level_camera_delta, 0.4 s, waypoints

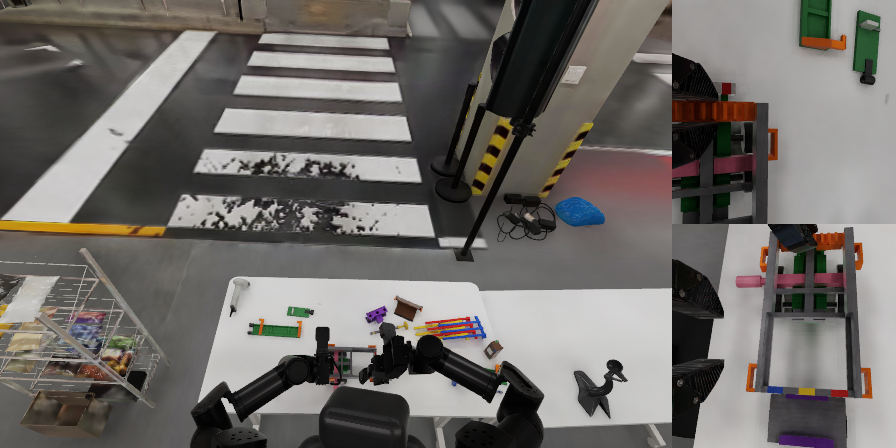R 162 1256 436, -27 96 0, 96 27 -1, 38. L -9 1321 523, 0 90 44, 100 0 -1, 19. Camera 1398, 2 72 69, 100 -3 0

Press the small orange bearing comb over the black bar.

R515495538514494498510 L500500500500499500522
